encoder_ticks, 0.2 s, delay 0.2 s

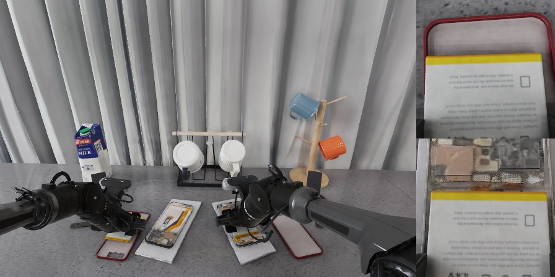R joints 24 123 -97 -7 37 12, 506 -93 25, 54 15 -83, 27 -96 1, 64. L joints -10 115 -83 -4 31 6, 497 214 18, 54 -10 -84, -19 -98 0, 64. Camera 5 -8 476, 92 0 -39, 0 -100 0
2324,3447,940,1974,2471,2187,64,1933,3357,1104,1997,2397,2113,64

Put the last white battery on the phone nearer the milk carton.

2324,3447,940,1974,2471,2187,59,1935,3328,1068,2002,2448,2110,59
